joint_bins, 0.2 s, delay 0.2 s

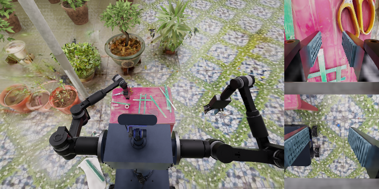R joints 25 -3 -109 99 114 18, 301 -491 323, 1 3 -100, 0 -100 -3, 62. L joints 12 85 -46 111 -67 48, 603 145 63, 32 0 -95, 95 -6 32, 33. Camera -198 -40 1317, 54 4 -84, 3 -100 -2

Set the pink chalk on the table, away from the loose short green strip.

128 128 128 128 128 128 193 128 123 128 124 125 131 98
